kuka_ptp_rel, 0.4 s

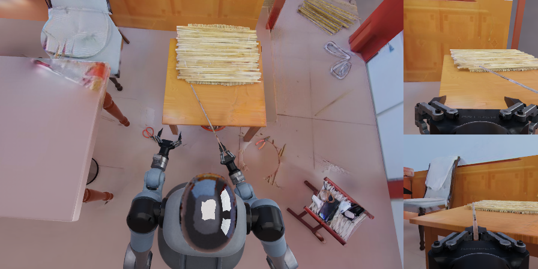R joints -93 68 12 105 7 25 -3, 369 -73 498, 88 47 0, 47 -88 0, 8. L joints 95 -81 -33 -128 -9 15 5, 419 203 560, 95 -15 -28, -15 -99 1, 104. Camera 48 17 1706, 29 2 -96, 6 -100 0

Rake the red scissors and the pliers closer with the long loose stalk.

R: PTP_REL {A1 0.16, A2 -3.55, A3 -0.08, A4 -1.09, A5 10.06, A6 3.07, A7 -6.55}
R: GRIP(0.0)
L: PTP_REL {A1 5.02, A2 0.32, A3 -0.56, A4 -1.97, A5 -3.50, A6 2.30, A7 -4.79}
